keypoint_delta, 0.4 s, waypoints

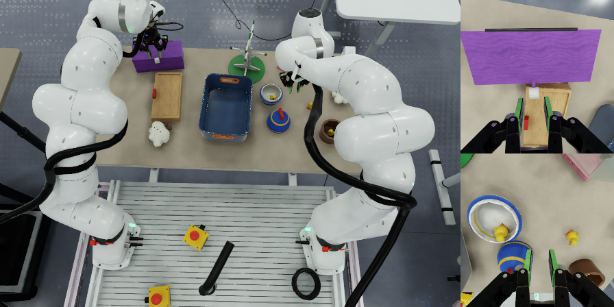R 279 1039 722, 6 99 -12, 100 -5 8, 30. L -296 1017 872, 0 100 0, 99 0 11, 36. Camera 1149, 2 92 39, 100 -2 0

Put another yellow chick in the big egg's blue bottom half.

R591525462489500539489503521 L500500500496500500505500501
